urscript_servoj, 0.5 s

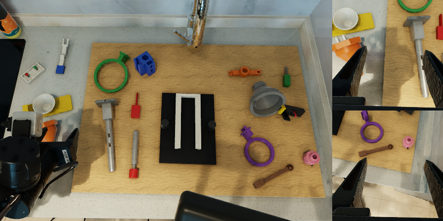R joints 15 48 -30 -4 4 -12, 272 -261 223, 73 31 -61, 41 -91 3, 67. L joints -21 58 -16 -27 31 -17, 283 327 155, 77 17 -61, 26 -96 6, 64. Camera 194 62 706, 34 10 -93, 27 -96 0
servoj([0.2558, 0.8317, -0.5283, -0.0692, 0.0776, -0.2135]) # right
rq_move(72) # right
servoj([-0.3705, 1.0149, -0.2737, -0.4787, 0.5360, -0.2968]) # left
rq_move(79) # left

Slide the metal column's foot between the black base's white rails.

servoj([0.3212, 1.0714, -0.7140, -0.0684, 0.1070, -0.2857]) # right
rq_move(104) # right
servoj([-0.5136, 1.3282, -0.3478, -0.6220, 0.7402, -0.4090]) # left
rq_move(119) # left
